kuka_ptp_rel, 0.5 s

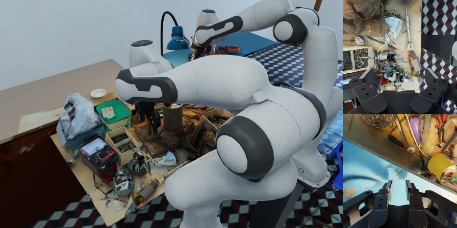R joints 0 21 7 -101 3 132 109, 688 -214 243, 18 10 -98, -50 86 0, 23. L joints -1 -41 1 -155 0 113 44, 327 298 304, 1 -1 -100, -100 0 -1, 85. Camera -318 644 931, 64 -45 -62, -57 -82 0

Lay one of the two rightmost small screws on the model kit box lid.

R: PTP_REL {A1 -0.19, A2 0.52, A3 -0.26, A4 -0.47, A5 0.19, A6 0.94, A7 -0.59}
R: GRIP(22.7)
